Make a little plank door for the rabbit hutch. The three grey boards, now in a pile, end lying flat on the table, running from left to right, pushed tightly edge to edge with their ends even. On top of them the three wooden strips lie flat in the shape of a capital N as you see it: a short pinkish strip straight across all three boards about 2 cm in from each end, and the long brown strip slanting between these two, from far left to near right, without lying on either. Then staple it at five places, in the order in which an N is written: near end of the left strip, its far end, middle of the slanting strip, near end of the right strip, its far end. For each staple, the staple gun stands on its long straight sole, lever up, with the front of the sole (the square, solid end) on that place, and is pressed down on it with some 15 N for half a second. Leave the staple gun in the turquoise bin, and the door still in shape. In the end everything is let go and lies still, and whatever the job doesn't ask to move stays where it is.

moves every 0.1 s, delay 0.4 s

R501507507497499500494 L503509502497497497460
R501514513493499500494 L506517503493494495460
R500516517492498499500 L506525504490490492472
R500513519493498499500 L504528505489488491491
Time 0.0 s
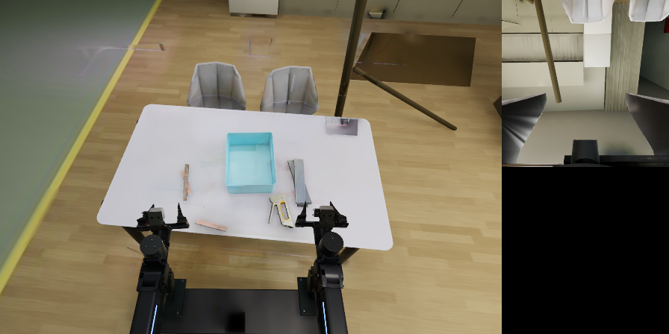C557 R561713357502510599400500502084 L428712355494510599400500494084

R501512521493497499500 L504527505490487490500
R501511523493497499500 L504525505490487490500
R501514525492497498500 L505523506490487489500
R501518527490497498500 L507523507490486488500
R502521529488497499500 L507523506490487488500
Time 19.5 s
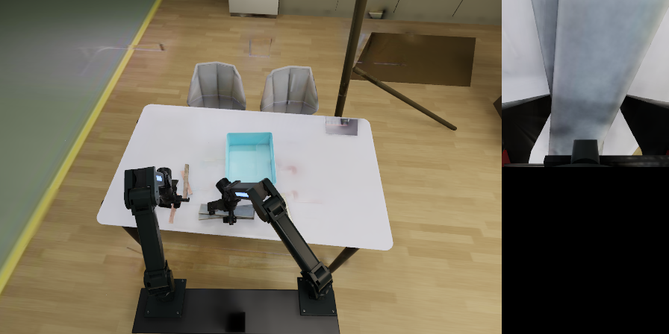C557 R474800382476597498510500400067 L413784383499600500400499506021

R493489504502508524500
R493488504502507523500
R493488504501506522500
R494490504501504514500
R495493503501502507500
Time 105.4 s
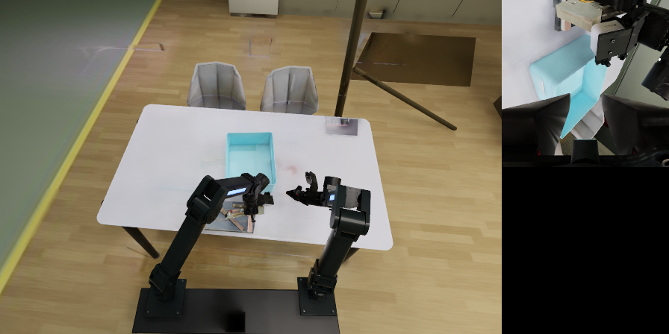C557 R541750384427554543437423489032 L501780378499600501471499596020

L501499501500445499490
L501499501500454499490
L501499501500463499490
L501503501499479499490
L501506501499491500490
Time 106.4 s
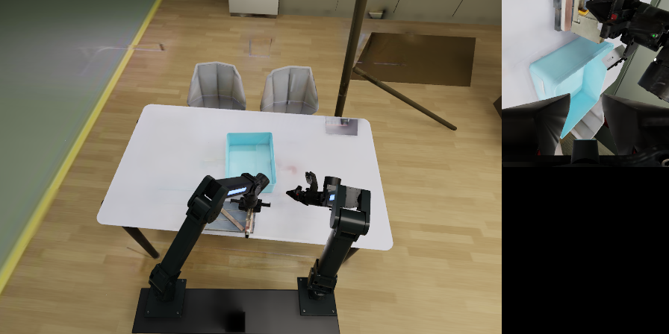C557 R541750384427554543437423489032 L501782377499600500401499513020

hold
hold
hold
hold
L501502502
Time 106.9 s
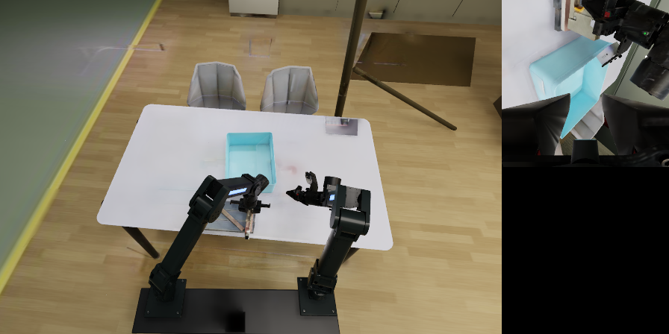C557 R541750384427554543437423489032 L501784377499600498401499513020

L501505502
L499508500499499500490
L498508498
L498507498499499501490
L498509497
L497511495499500502490
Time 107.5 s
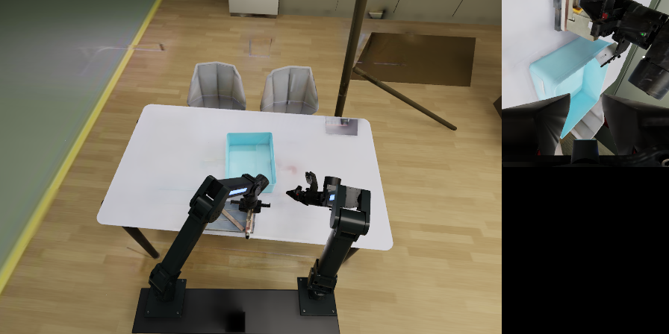C557 R541750384427554543437423489032 L501785378499600498401500512020

L496513495
L496513494498500502490
L496513495
L496513494
L496513494
L496513495
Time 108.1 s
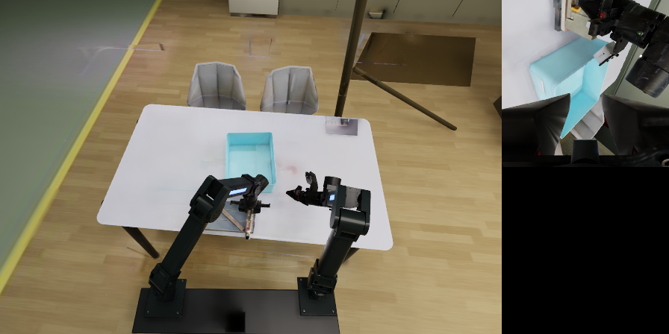C557 R541750384427554543437423489032 L501786378500600497401500511020

L496512495
L496513495
L496513495
L496513495
L496513494
L496512495
L496513495
L496513494
L496513494
L496513495
L496513495
L499503498500501500490
L502494501501501499490
L501483501501498496490
L500471500501496493490
L501473503502493488490
L502484505502491484490
L503493504502489483490
L503493503502489482490
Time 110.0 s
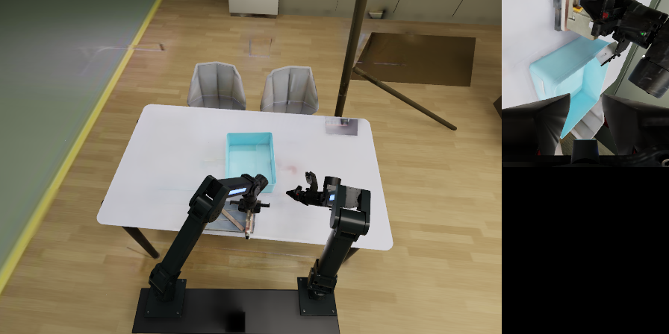C557 R541750384427554543437423489032 L500781377503600498400503509020

L506490505503490481490
L508488508503490479490
R489507499500498500500 L508488508504489480490
R479514499500496500500 L508488507504489480490
R471520498500495500500 L509488507503491481490
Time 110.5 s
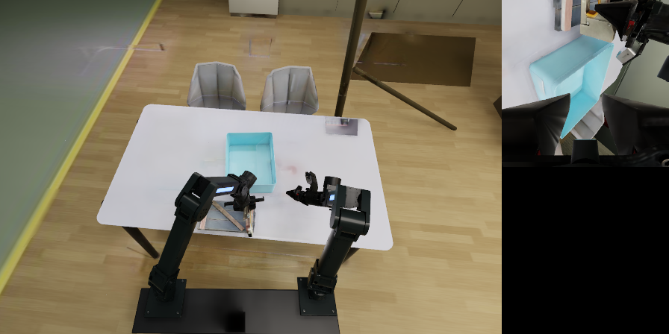C557 R541750384427554543437423489032 L499777378523597502403523495020

R470521498500495500500 L510487508503493481490
R472520499501496500500 L509487508504494483490
R473519500501496500500 L509487506504495485490
R476518500501496500500 L509487505503496486490
R479515500500497499500 L509487506503497487490
